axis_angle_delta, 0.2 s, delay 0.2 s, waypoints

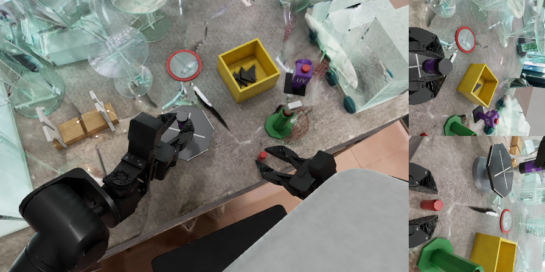R 296 -162 31, 74 36 -56, 44 -90 1, 35. L 424 6 160, 55 -63 -55, -75 -66 0, 27. Camera 171 56 836, 28 -12 -95, -38 -92 0

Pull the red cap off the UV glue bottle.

right position: -0.7 -0.3 0.9; rotation: -0.76 -0.54 -0.37 0.3; gripper: 3.6
left position: -0.2 0.1 0.8; rotation: 0.52 0.83 -0.22 0.6; gripper: 0.0
